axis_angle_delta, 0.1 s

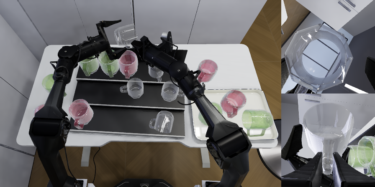R 494 33 318, 69 69 -20, -5 -23 -97, 13. L 544 91 319, 57 -81 -9, 52 27 81, 99. Camera -7 -7 881, 46 3 -89, 2 -100 -2

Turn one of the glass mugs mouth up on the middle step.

right position: -0.2 -0.1 0.6; rotation: 0.89 -0.45 -0.10 1.1; gripper: 0.0
left position: -0.3 0.5 -0.3; rotation: 0.91 0.40 0.09 0.7; gripper: 10.0
